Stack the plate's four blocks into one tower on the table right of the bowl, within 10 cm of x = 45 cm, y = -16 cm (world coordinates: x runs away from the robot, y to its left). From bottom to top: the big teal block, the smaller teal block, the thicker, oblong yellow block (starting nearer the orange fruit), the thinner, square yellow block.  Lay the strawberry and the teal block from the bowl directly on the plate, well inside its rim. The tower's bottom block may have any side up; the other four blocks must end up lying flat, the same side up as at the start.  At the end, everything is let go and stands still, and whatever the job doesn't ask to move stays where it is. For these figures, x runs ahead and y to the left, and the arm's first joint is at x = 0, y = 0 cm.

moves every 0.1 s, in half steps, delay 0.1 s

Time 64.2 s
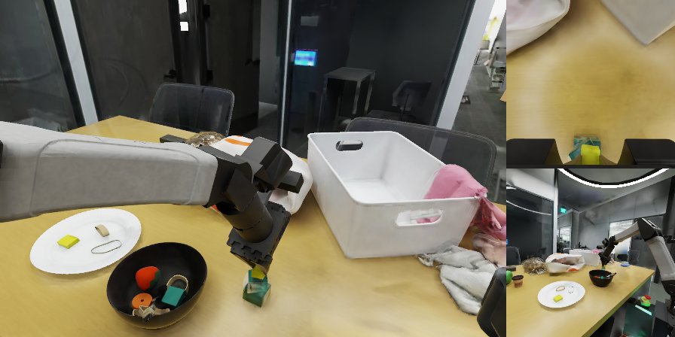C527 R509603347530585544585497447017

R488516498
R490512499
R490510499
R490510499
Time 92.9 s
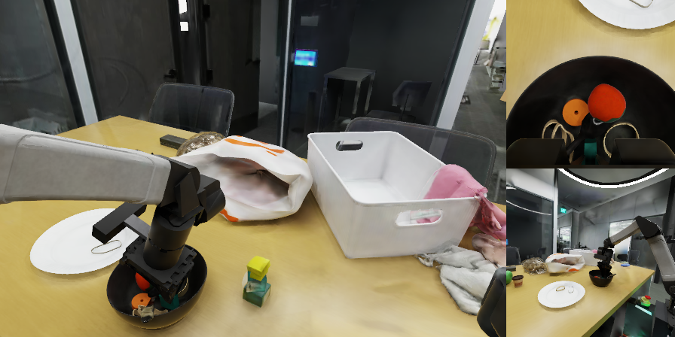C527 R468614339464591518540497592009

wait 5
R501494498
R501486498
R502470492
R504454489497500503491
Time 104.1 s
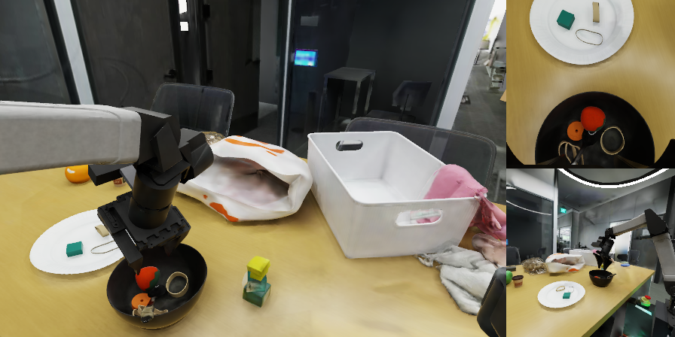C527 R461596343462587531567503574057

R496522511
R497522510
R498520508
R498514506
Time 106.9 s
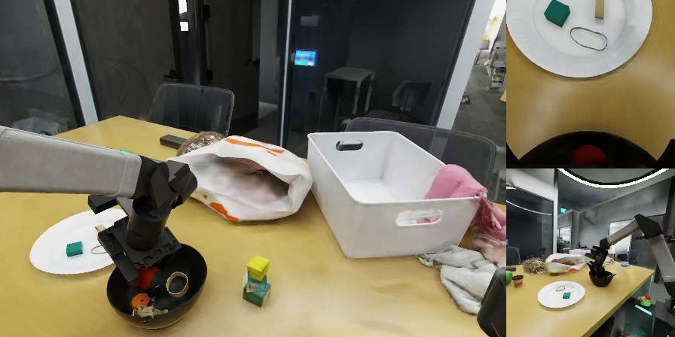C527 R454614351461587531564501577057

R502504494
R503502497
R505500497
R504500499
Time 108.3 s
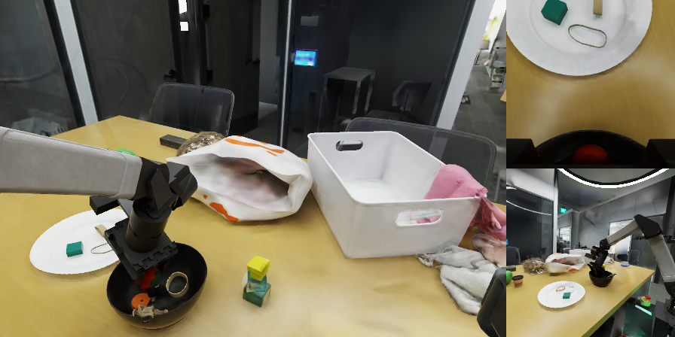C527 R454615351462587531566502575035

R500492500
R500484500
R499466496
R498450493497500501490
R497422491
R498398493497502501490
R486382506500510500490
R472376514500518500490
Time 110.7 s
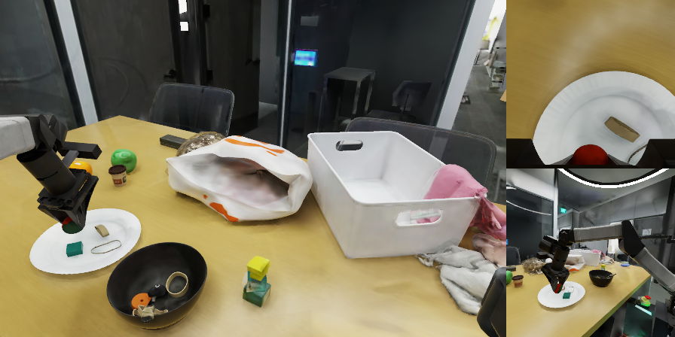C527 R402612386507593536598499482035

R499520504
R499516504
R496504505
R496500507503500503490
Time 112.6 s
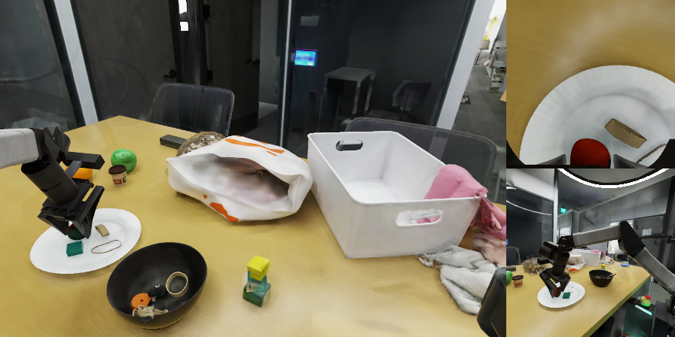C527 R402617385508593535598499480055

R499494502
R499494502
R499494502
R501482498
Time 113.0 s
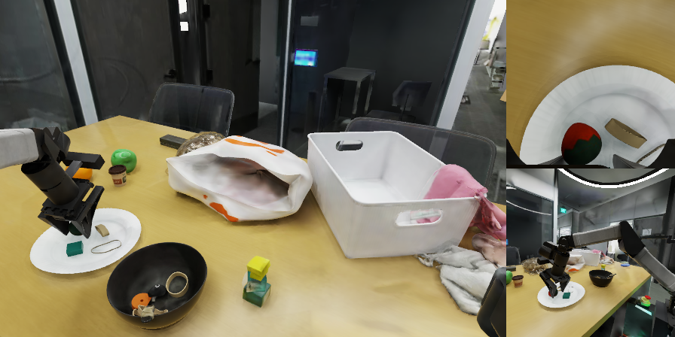C527 R402617385508593535598499480054

R497470495
R498442480498500499500
R496414465
R495390461
R492374458
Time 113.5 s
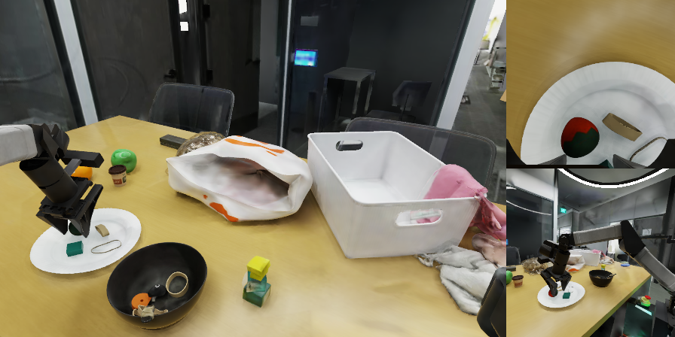C527 R402614383509594533598498480054

R489384469
R491404476504498501500
R494440479
R498466479
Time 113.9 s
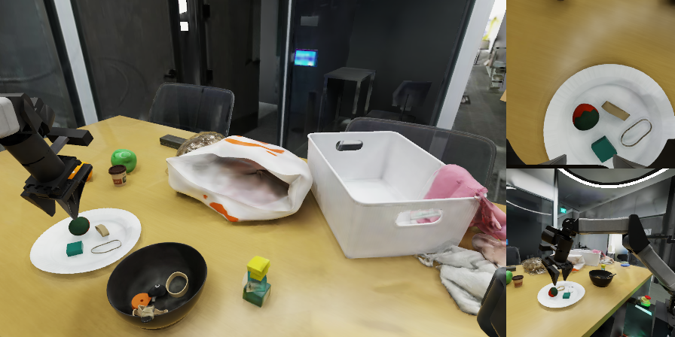C527 R401600382507593537598500480054

R500476479
R498476485
R497476489
R497474489
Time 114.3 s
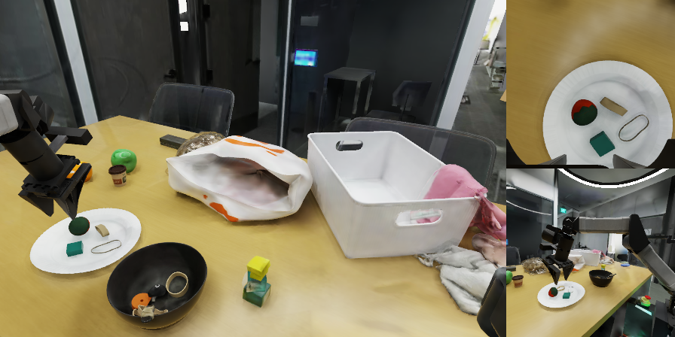C527 R401600380508594535598499480054

R496476492
R497478495
R498480499
R500486500
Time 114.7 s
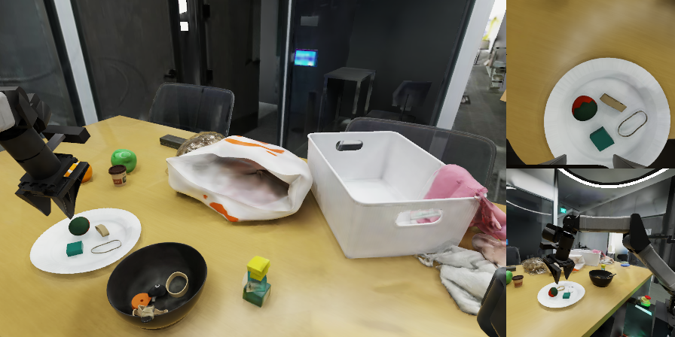C527 R401598379508594534598499480054

R500496500
hold
R500506500
R500508500
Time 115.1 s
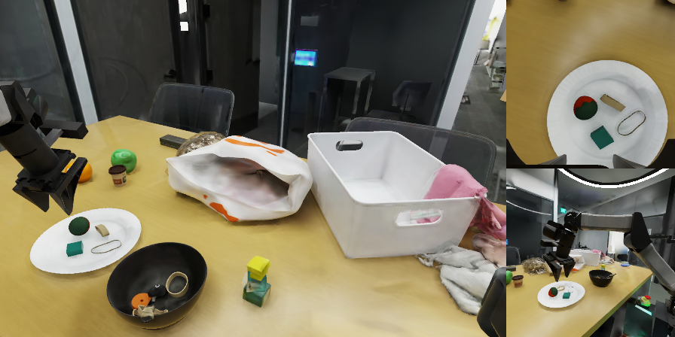C527 R401596379507593536598500480054

R500506500
R500506500
R500506500
R500506500
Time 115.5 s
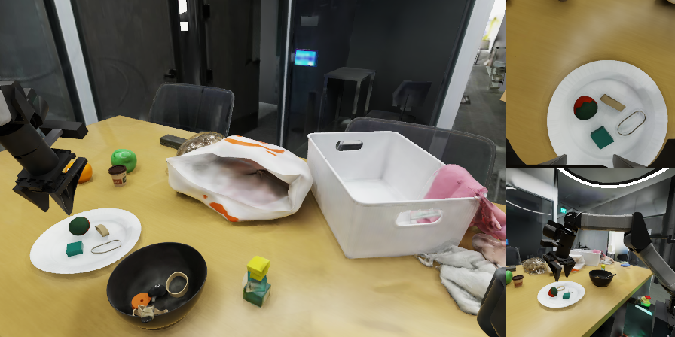C527 R401596379507593536598500480054

R500506500
R500506500
R500506500
R500506500
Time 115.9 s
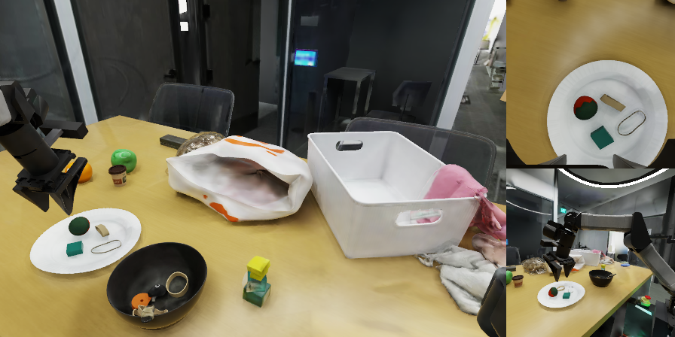C527 R401596379507593536598500480054

R500506500
R500506500
R500506500
R500506500
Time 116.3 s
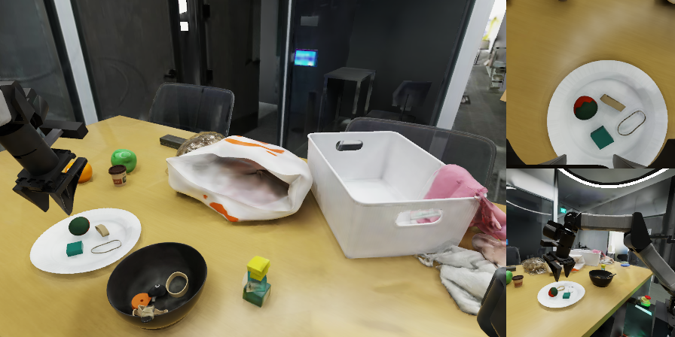C527 R401596379507593536598500480054

R500506500
R500506500
R500506500
R500504500
done
